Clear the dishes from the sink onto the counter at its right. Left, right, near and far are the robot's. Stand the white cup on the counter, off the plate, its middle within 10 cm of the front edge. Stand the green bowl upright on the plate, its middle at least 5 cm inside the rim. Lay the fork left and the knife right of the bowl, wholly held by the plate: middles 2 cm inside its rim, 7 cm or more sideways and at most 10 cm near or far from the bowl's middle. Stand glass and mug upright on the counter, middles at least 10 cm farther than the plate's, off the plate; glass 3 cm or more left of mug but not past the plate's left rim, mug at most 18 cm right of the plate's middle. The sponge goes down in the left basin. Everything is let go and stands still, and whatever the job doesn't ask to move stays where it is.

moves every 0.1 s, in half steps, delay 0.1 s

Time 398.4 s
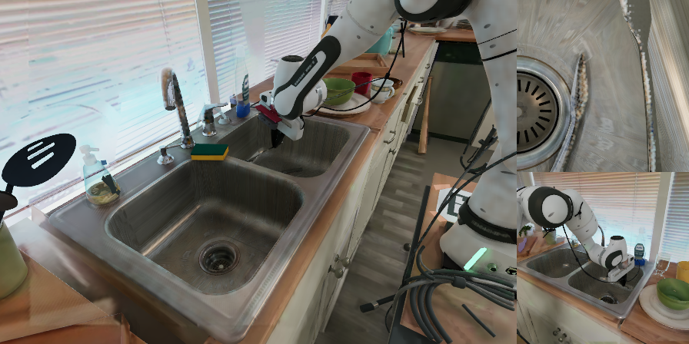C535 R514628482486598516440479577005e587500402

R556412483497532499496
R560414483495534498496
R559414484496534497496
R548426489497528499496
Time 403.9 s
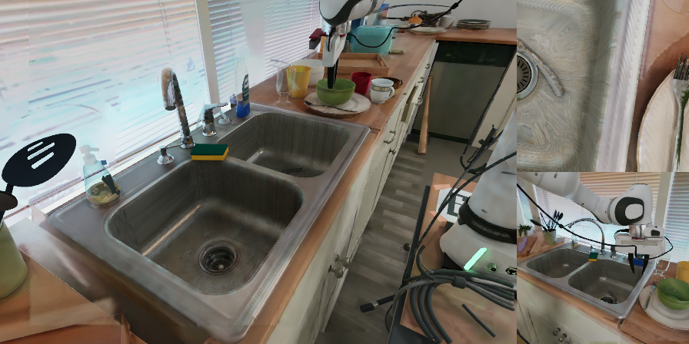C535 R559575489504600507538492592034e613481384

R504504500
hold
hold
hold
R482520500499490498500e488506508
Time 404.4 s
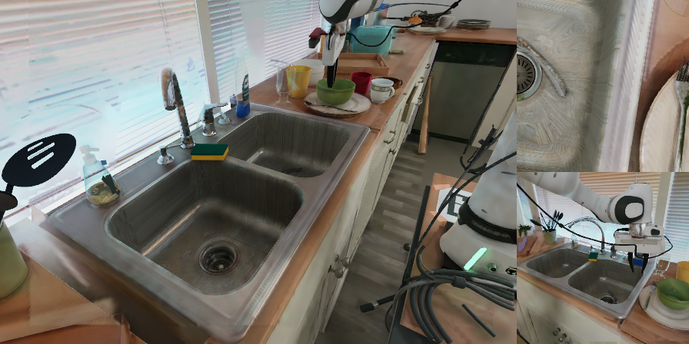C535 R560575489504600506538492592034e611482385

R436578495500468496500e457520531
R379654482497446495500e419542558
R348714459493432499500e400566578
R358718438488430503500e409576578
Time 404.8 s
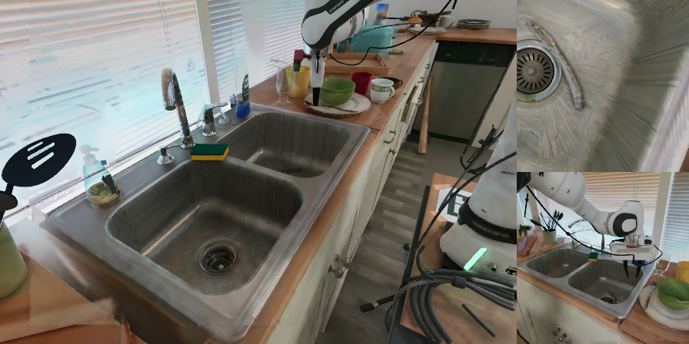C535 R539604484505600505501495600034e601488392

R390676430488442508500e437568563
R433604447493466508500e466544536
R475532481495488504500e491514513
R501492502
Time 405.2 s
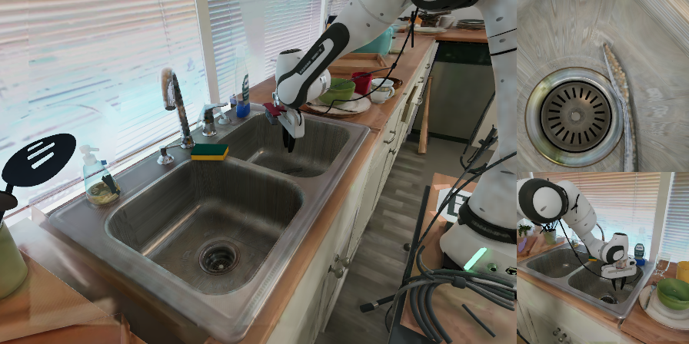C535 R523631473500600500473500596034e589499402

R504488503
R500500496
R500502496
hold
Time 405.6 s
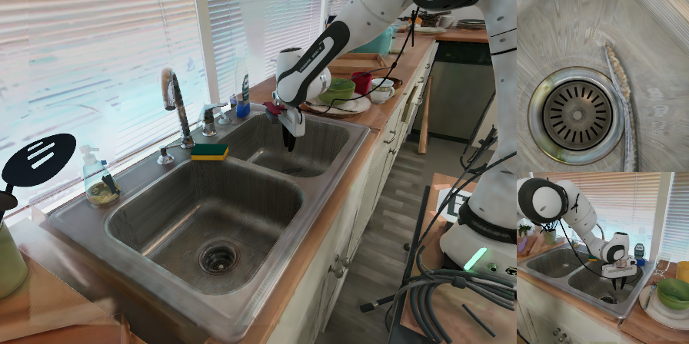C535 R523629473500600500473501596034e589499402

hold
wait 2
R502526499503502501500
R506556499507502501500
R507580501510502502500
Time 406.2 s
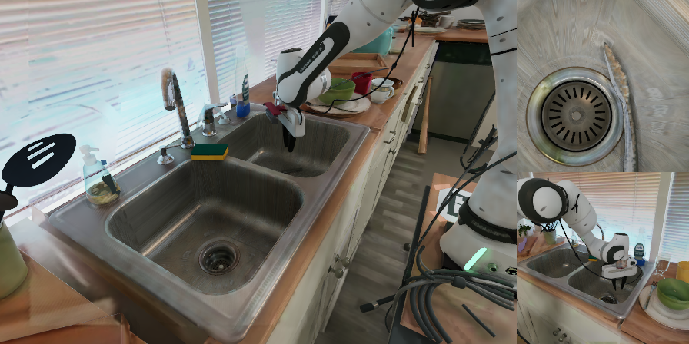C535 R524633473500600501474499596034e588501403

R507580501510502502500
R504558503507502501500
R504556505
R500564504503502501500
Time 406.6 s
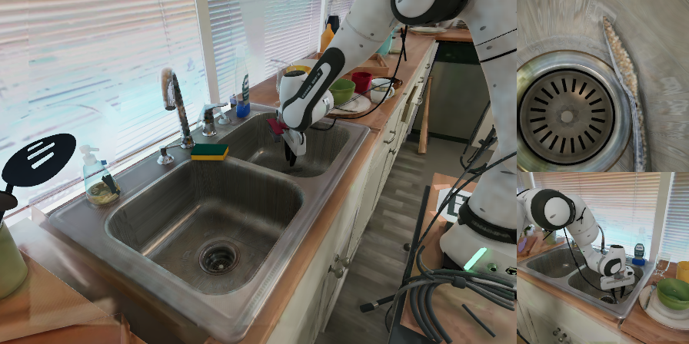C535 R525648473499600505475495597034e584507407

R499554507
R498532505
R497508504
R499506503
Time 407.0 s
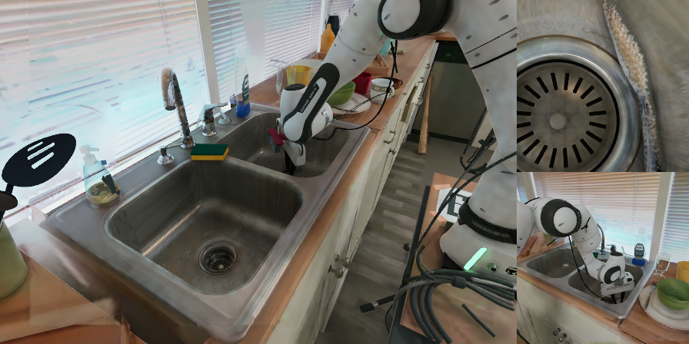C535 R525655474499600506476494597034e581512409

R500512500
R498512501
R497506504503498501466
R498504501503498501466
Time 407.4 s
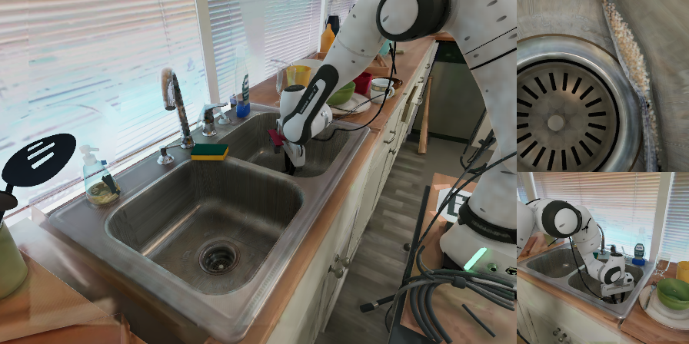C535 R525657474499600506476494597020e581512410

R501504502500500500480
R502502499500500500482
R502502499500500500482
R500504500500500500482
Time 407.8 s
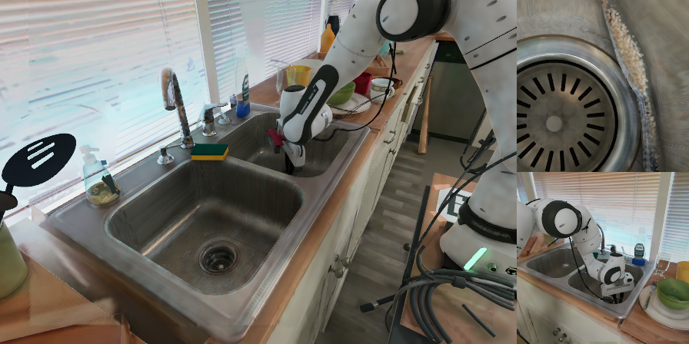C535 R525657474498600507476493597019e581511409

R500468500
R500432500
R502392499
R503380496
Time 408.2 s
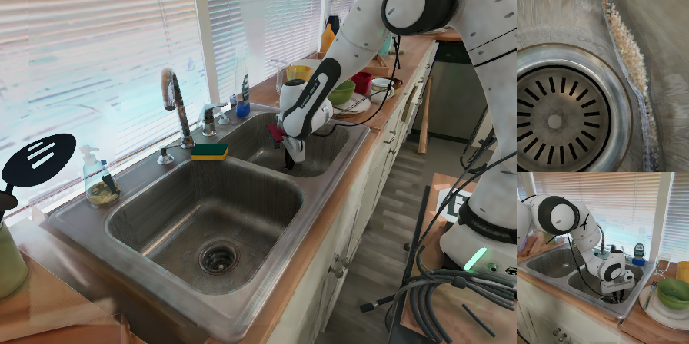C535 R525645474498600507476493597019e584506406

R503386496
R501390497
R507388501497502499490
R513388505497506499490
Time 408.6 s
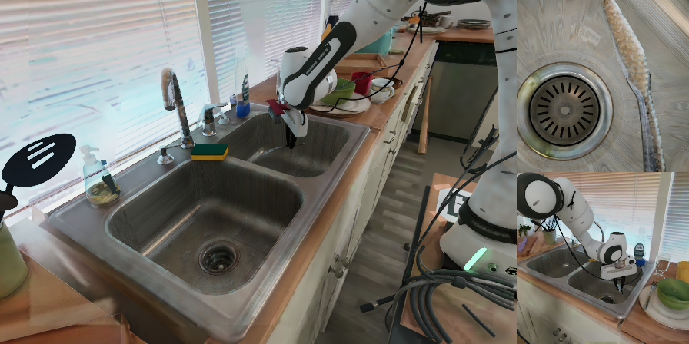C535 R525622474499600507476493597019e593495398

R526394519496514500490
R535398528496518502490
R547408540494524501490
R551412542494528501490
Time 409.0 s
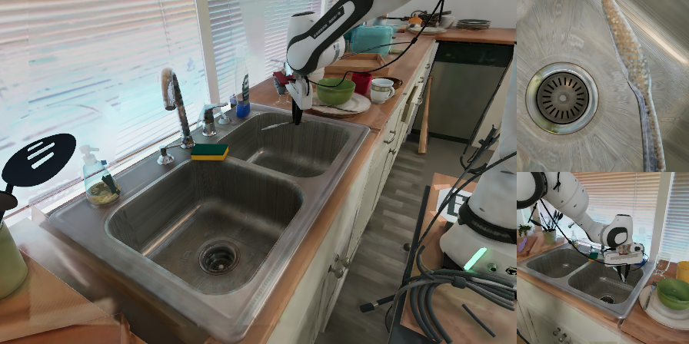C535 R532601480499600504490496599019e600488393

R553418548493530499490
R554420550494530501490
R558420548492532502490
R558418548492532502490
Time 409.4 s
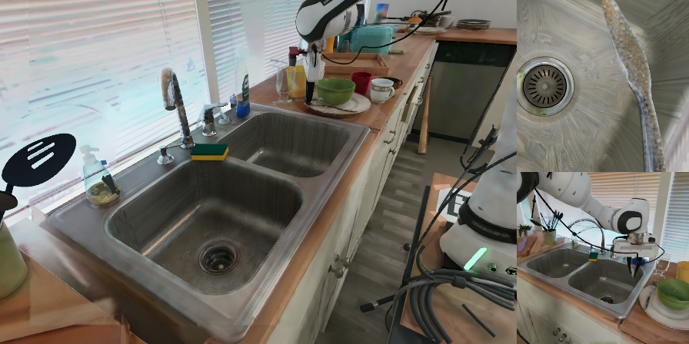C535 R545585491499600500513500599019e605487393

R555418547491530500490
R552418549491530500490
R545432543494526501490
R539444537496522500490
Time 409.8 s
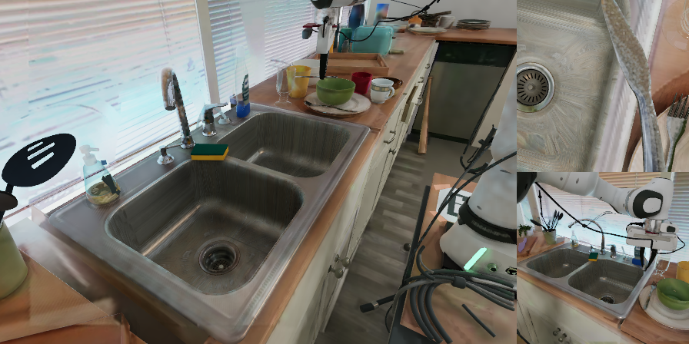C535 R557569502498600495535505594019e607487396

R516470515496512502490
R501488502
R495500498
hold
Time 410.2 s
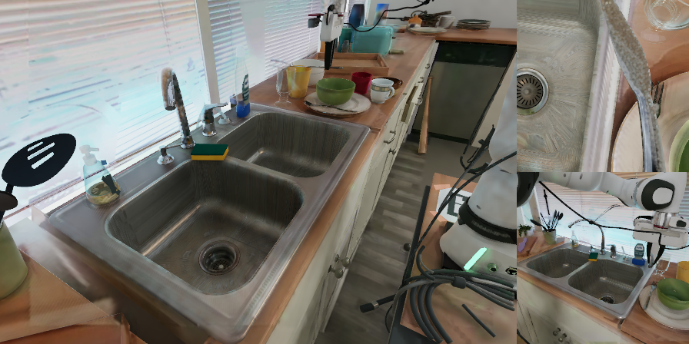C535 R559566503497600493539507592019e607488398

R500496500
R499496498
hold
hold
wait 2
